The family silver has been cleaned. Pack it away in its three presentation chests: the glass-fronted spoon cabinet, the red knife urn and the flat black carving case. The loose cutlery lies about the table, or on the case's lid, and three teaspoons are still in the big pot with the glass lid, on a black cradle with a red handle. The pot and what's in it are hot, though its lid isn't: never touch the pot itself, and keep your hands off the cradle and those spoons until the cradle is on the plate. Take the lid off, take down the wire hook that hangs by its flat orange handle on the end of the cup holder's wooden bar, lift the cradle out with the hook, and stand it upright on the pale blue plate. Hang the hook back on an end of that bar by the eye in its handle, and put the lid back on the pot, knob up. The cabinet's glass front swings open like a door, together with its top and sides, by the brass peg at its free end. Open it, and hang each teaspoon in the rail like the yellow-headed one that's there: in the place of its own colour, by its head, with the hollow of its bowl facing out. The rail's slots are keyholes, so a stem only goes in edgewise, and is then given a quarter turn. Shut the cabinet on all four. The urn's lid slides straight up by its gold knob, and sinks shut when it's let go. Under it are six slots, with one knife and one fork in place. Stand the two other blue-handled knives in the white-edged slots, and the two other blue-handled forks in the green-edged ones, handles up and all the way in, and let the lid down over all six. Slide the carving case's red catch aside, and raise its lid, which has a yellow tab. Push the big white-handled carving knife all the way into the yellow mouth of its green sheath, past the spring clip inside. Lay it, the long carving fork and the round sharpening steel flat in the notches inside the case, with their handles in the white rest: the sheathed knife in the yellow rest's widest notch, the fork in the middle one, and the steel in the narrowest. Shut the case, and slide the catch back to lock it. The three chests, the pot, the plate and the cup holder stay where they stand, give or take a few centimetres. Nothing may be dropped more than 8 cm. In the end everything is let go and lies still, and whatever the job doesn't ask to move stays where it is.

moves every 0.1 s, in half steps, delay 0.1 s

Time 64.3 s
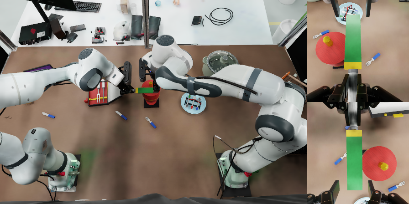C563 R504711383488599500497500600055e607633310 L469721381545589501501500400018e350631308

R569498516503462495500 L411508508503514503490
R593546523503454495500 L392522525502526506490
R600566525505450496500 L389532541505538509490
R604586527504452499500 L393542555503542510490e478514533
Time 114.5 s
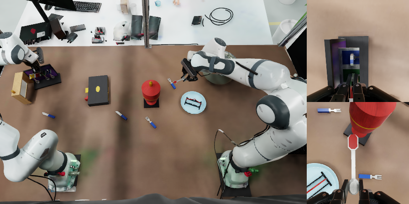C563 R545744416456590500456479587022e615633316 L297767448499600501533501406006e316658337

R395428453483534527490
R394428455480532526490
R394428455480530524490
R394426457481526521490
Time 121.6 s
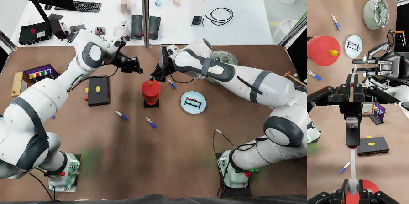C563 R497710396429571500500500600022e613631305 L485695397571570498570429501006e389635289

L500502500500500500495
L500502500500500500495
L500502500500500500495
hold
R500500500501500502514
R500500500501500502509 L500500500
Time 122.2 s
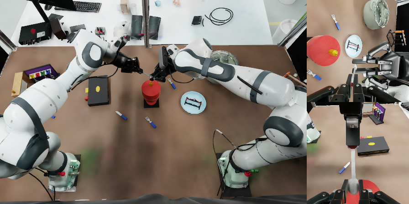C563 R497710396429571500500500600022e613631305 L485695397571570498570429501006e389635289

R498500501500500500509
hold
R510490500
R523478500
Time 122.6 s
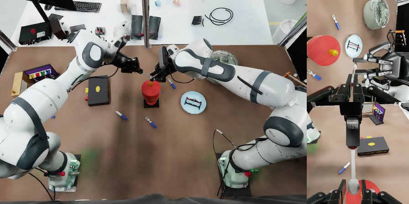C563 R498709397429570500500500600031e613631304 L485696396571570498570429501006e389635289

R530470499496502498500 L486486501
R529474497495506497500 L473474501
R516490500480522491500 L439466501498498504495
R506500501466536484500 L414466502499498508495
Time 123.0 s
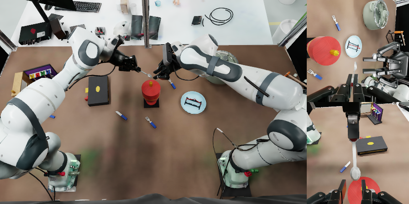C563 R503704396431572500509508599031e615630302 L479691398571571498571429502006e388635287

R498508501461544480500 L384486509497496513495
R493506503460550479500 L369506513494496515495
R493512503461554477500 L362524517494496515495
R491510505461554477500 L363524518497496515495
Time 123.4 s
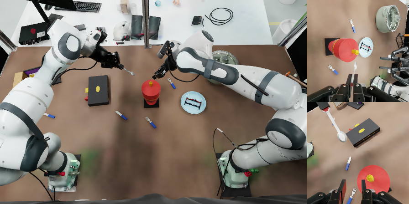C563 R502706396443582501547532583031e613631304 L452691401563577498577437506006e387634284

R490512503465556479500 L366530518498496517495e484494505
R491512505467558478500 L367534517495496517495e480492514
R488512504470560478500 L369536519494496515495
R485512504471560480500 L368538521496496514495
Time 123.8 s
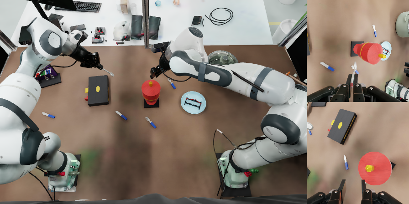C563 R500708397456590500581539544031e610632309 L423699406554584498584447511006e384633287

R487514506474560480500 L370540520497496515495
R485514504475562479500 L373544521497496515495
R484514503480564478500 L372546523497496515495
R484516505481562477500 L372546526498494514495
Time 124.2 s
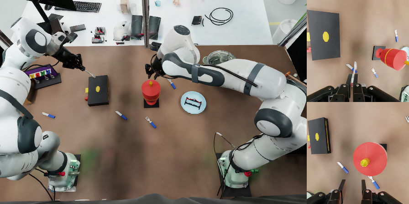C563 R498711397470595500595530493031e606635316 L395708411544590498589457515006e379632294

R484516505482564478500 L374546525500494516495
R483514508485566479500 L374548525498496517495e448492537
R484516505491566479500 L374552525497496515495e439494542
R481518502492566478500 L375552529498494514495
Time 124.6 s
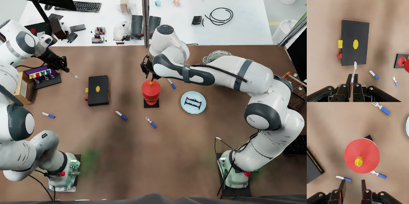C563 R495715398486599500583512445031e599640323 L367719416533594498593468519006e370631302

R481518505494562479500 L373552528498494514495
R481518508495558481500 L378550527498494517495
R482514507497542487500 L377556530497494515495
R487510503501526492500 L376558531500494516495
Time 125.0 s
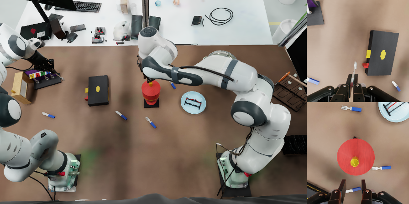C563 R491719398499600499554500416031e591645327 L340731422522597499595479524006e356632311

R495502504502512496500 L376560531500494516495
L379560531498494517495
L383564533497494515495
L382566536500492516495
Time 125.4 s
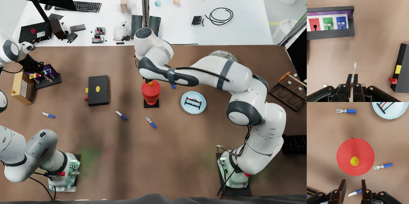C563 R490719398500600500549500413031e589647328 L313745428511599499595490528006e339637320

L392572535500492516495
L401574536500494516495
L435570537499496511495e463544550
L460564533501498507495e475540546
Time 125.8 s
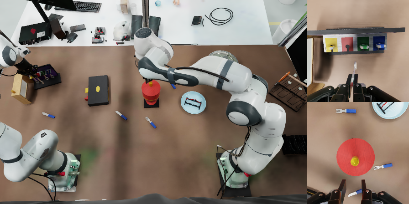C563 R490720398500600500550500413031e589647328 L293761435502600499595499533006e326646330

L484536531
L487516531
L488502517
L497500505
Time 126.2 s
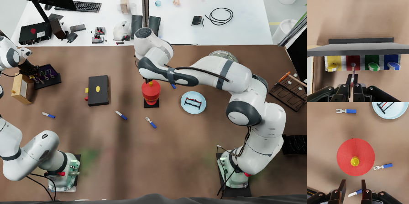C563 R490720398500600500550500413031e589647328 L290767441501600499595500532006e323652335

L500496497
L499494498
L499496498
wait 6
R509514505500500500519 L499498506
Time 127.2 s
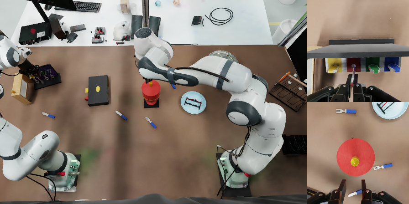C563 R490720398500600500550500413031e589647329 L290767441500600499594500533006e323652336

R517526512500500500519 L498496510501498502495
R529548520498500501517 L496498514
R536558522498500501508 L494502515
R526558513 L496504511
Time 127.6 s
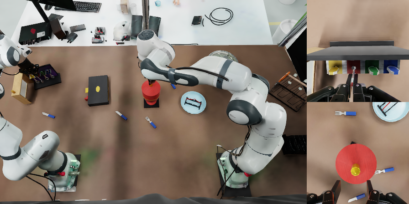C563 R496728402501600499549499413050e590647329 L290766443499600500594501534006e323652337

R510550502 L497502505
R501538494
R502534499
R501520502
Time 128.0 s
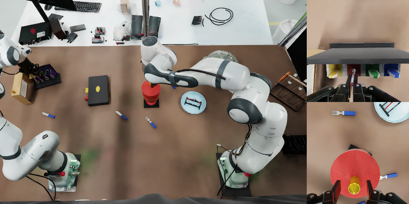C563 R497738403501600499549499413050e591647330 L289766443499600500594501534006e322653337

R498506501
hold
hold
hold
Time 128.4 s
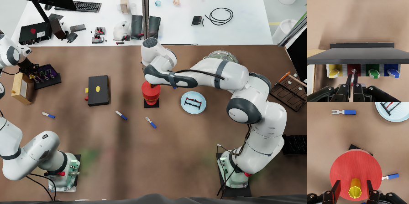C563 R497738403500600500549499413050e591647330 L289767443499600500594501534006e322653337

hold
R502500499500500500460 L499500506
R502500499500500500460 L497500513
R502498499500500500460 L497500515
R500500500500500500462 L496502514
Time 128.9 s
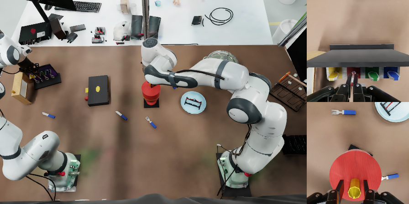C563 R497738403501600500549499413029e591647330 L289767445500600500594501533006e322654338

R500500500500500500471 L495500507500488500495
R498500501501500502477 L498500501502474499495
R498484501501500502477 L501500502503452500495
R497468503501500502477 L501498502503436500495
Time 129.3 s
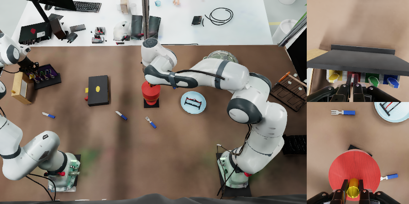C563 R497738402501600500549499413023e591646330 L288767446500600500585500553006e322655340

R498438504 L501498502501430502495
R500418503 L500498500502428499495
R500416500 L498500501502426499495
R500422500 L500500500502426499495
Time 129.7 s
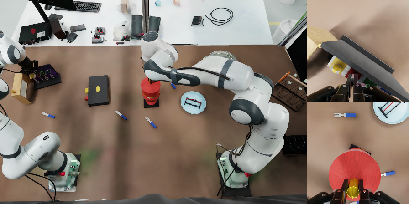C563 R497725403500600500549500413023e592645328 L288767446501600500544500590006e325654341

R500424500 L500500500500426500495
R500420500 L500498500501426502495
R500434500 L500498500503430500495
R500450500 L502498499502434499495
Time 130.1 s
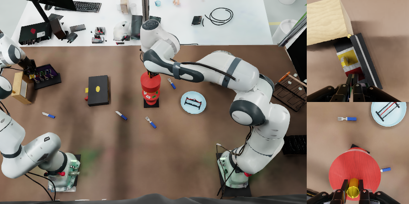C563 R497710403500600500549500413023e592645328 L288767446500600500489500599006e327654342

R500476500 L500502497502456499495
R500490500 L502506499500476500495
L501504502500488500495
hold
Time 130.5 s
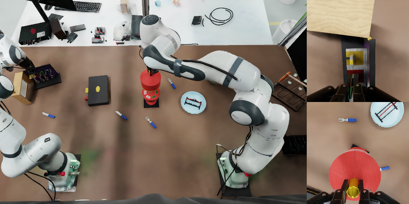C563 R497708403500600500549500413023e591645328 L288768446500600500467500594006e329654342

hold
hold
hold
hold
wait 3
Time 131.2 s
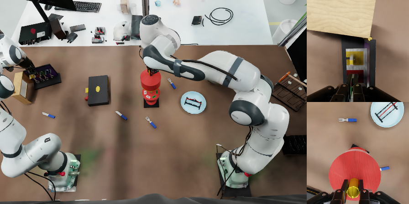C563 R497707403500600500549500413023e591645328 L288768446501600500466500594006e329654342

hold
hold
L500500500500500500514
L500500500500500500514
L500500500500500500513
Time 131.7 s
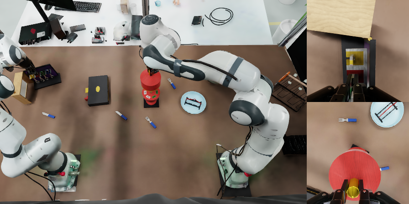C563 R497707403500600500549500413023e591645328 L288768446501600501466500594016e329654342

hold
L500482497
L500464497
L500438497
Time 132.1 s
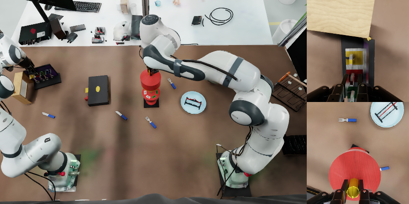C563 R497707403500600500549500413023e591645328 L288764446500600501466499594020e329653341

L500426497
L498440491500520500500
L495458481500540500500
L488474469500558500500
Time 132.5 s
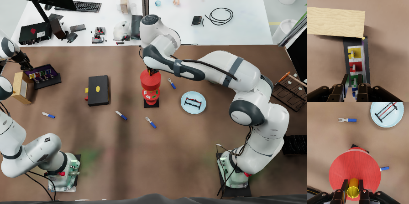C563 R497707403500600500549500413023e591645328 L287752445500600501481499598020e331648337

L481474461498570501500
L480476457498570501500
L482484455500570500500
L481490454500572500500
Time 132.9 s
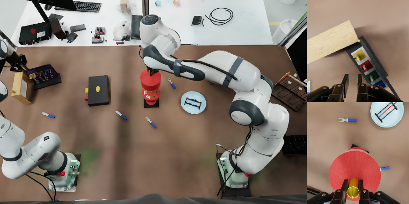C563 R497707403500600500549500413023e591645328 L283747437500600500535500594020e331645331

L479490455500572500500
L481490454500572500500
L481492451500572500500
L479494448500572500500
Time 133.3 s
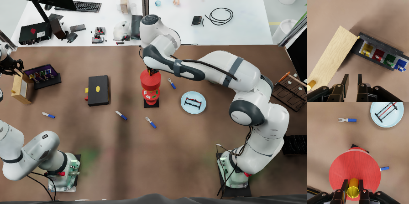C563 R497707403500600500549500413023e591645328 L279745427500600500580500560020e331641325

L477494449500572500500
L477494449500570500500
L477494446500570500500
L475494440500572500500
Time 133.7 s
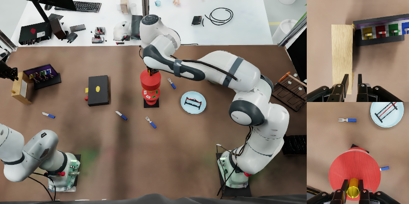C563 R497707403500600500549500413023e591645328 L274744417500600500600500509020e333638319

L474494439500570500500
L474492439500562500500
L474490439500556500500
L481490454502538499500
